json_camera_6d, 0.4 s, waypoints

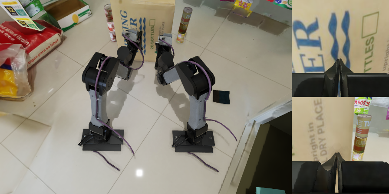R 108 -321 882, 18 -97 15, 98 17 -10, 0. L -27 -343 874, 35 -93 7, 93 34 -15, 0. Camera 856, 2 -45 -89
{"right": {"position": [0.108, -0.321, 0.882], "rotation": [-0.068, -0.166, -0.984, 0.981, 0.169, -0.096], "gripper": 0.000}, "left": {"position": [-0.027, -0.343, 0.874], "rotation": [-0.121, -0.117, -0.986, 0.929, 0.336, -0.154], "gripper": 0.000}}

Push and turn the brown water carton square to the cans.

{"right": {"position": [0.132, -0.356, 0.866], "rotation": [-0.042, -0.070, -0.997, 0.987, 0.150, -0.052], "gripper": 0.000}, "left": {"position": [-0.011, -0.367, 0.848], "rotation": [-0.112, -0.013, -0.994, 0.957, 0.266, -0.112], "gripper": 0.000}}
